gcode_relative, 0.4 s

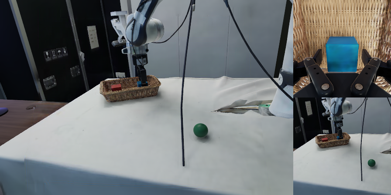R 589 -228 38, -1 -1 -100, 45 -89 0, 75. Camera 273 653 350, 30 -88 -38, -95 -29 -9

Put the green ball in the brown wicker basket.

G91 G1 X0.2 Y0.7 Z2.8 A0.2 B-0.1 C0.1 S87.6
